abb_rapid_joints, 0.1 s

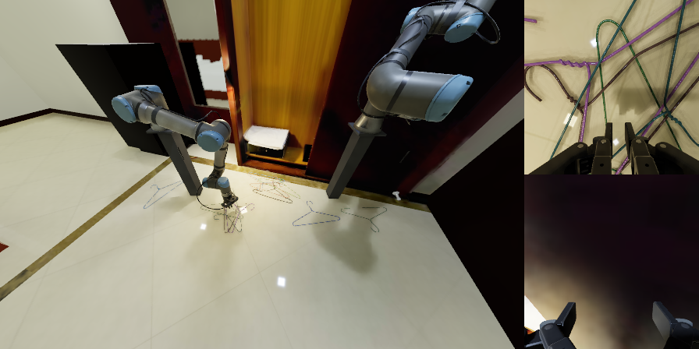R joints -130 -17 -136 -70 132 -26, 149 -709 1064, 86 14 -49, 12 -99 -8, 87. L joints -189 -198 -89 16 92 33, -185 278 47, 0 0 -100, -75 66 0, 17. Camera -891 -8 1075, 73 2 -68, 3 -100 0
T_ROB_R: MoveAbsJ [-129.6,-17.0,-136.0,-69.8,131.6,-25.8], vmax, fine, tool0;
T_ROB_R: g_MoveTo 87.5;
T_ROB_L: MoveAbsJ [-188.9,-198.3,-88.8,16.1,91.6,32.5], vmax, fine, tool0;
T_ROB_L: g_MoveTo 17.4;

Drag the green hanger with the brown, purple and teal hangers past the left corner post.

T_ROB_L: MoveAbsJ [-186.8,-198.2,-87.8,15.1,91.5,29.2], vmax, fine, tool0;
T_ROB_L: g_MoveTo 17.6;
